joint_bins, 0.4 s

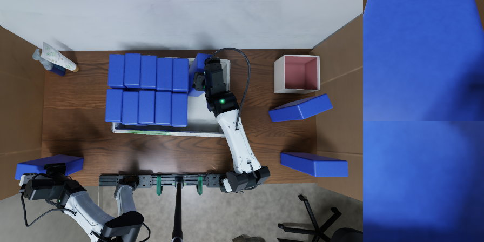R joints 16 115 105 -38 3 18, 530 -113 216, 65 12 -75, -1 -99 -17, 68. L joints 67 63 38 -8 -11 -8, 97 585 198, 11 84 -53, 99 -13 0, 68. Camera 289 -12 867, 6 0 -100, -1 -100 0

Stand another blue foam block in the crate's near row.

128 127 126 129 129 129 151 128 123 149 104 129 129 152
